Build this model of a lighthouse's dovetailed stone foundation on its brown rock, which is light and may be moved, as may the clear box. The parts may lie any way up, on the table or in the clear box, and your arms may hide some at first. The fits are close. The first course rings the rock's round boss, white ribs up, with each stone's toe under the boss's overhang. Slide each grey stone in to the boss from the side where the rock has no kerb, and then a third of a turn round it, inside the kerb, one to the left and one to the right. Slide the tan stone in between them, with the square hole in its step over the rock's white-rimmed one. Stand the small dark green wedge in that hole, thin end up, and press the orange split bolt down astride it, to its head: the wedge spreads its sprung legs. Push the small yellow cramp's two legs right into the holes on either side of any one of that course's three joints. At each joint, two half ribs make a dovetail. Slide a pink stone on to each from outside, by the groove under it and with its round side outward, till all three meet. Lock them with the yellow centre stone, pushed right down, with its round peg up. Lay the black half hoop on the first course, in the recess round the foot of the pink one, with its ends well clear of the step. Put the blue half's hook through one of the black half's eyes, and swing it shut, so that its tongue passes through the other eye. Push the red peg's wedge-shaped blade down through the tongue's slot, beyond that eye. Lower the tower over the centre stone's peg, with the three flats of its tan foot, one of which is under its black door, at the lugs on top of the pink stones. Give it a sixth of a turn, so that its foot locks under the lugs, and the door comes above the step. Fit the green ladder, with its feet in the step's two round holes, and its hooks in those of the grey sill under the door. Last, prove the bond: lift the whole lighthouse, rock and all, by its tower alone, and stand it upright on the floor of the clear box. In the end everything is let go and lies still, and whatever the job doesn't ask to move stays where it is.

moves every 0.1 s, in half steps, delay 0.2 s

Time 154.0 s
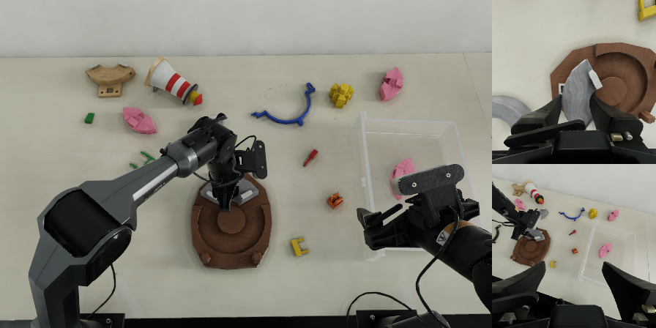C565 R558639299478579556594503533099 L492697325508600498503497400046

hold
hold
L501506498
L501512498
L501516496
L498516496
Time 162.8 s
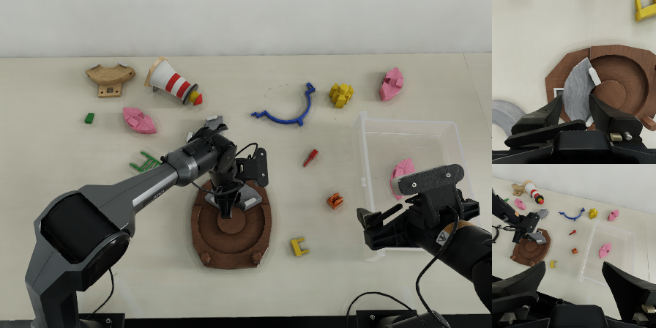C565 R558639299478579556594503533099 L494699322510600500501500400045

L487502484496500505490
L487502484495500503490
L489500485495502503490
L489502485496502505490
L489502488
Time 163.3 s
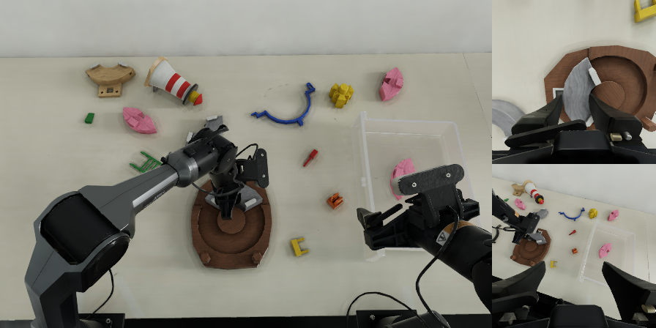C565 R558639299478579556594503533099 L494699322510600500502500400045

L492500491
L492500494
L494500495
L496500499
L496500499
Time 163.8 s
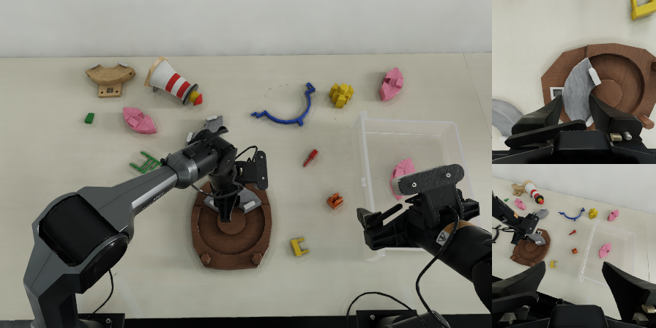C565 R558639299478579556594503533099 L493699321509600499501499400045

L496500499
hold
hold
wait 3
L500500500
L500500497
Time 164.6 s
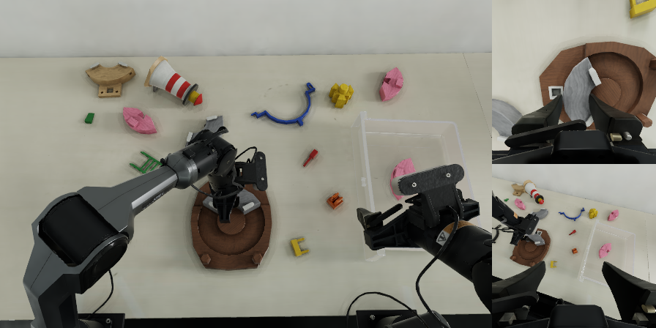C565 R558639299478579556594503533099 L492699320508600498501498400045

L500500497
hold
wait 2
L496500499500494500490
L491500495500488503490
L484500494500474503490
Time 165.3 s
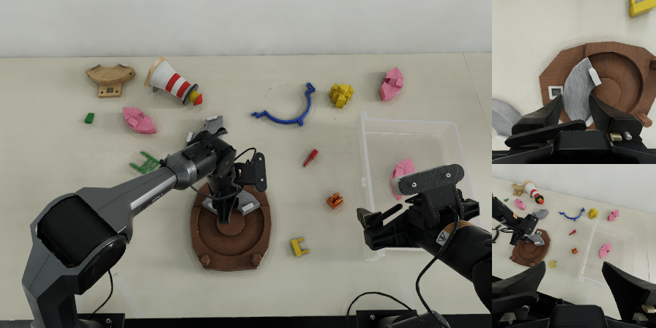C565 R558639299478579556594503533099 L492699319508600498502498400045

L479500497500460500490
L476500500500452500490
L476500503500448500490
L476500503501446498490
L476500503501444498490
